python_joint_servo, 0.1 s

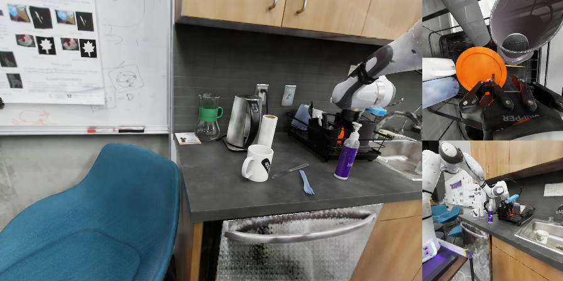R joints -22 24 -19 -109 1 150 -100, 540 -459 91, 18 -29 -94, -85 43 -29, 52. Camera 105 572 410, 75 -54 -38, -55 -83 8
arm.servo_j([-0.378, 0.410, -0.326, -1.898, 0.018, 2.618, -1.745])
arm.gripper.move(0.052)

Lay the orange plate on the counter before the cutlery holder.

arm.servo_j([-0.395, 0.453, -0.311, -1.865, 0.048, 2.635, -1.746])
